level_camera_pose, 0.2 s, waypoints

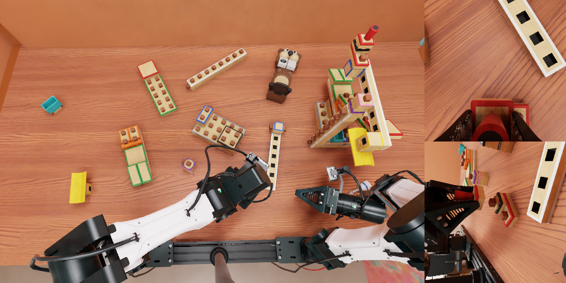R 252 701 96, -90 33 29, 38 92 11, 96. L 93 713 136, 34 86 38, 75 -1 -66, 30. Camera 796, 0 94 34, 100 0 0
R563675274410533529538592511096 L523678284534586538575499434030

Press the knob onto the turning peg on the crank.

L521680283533587537575499434000
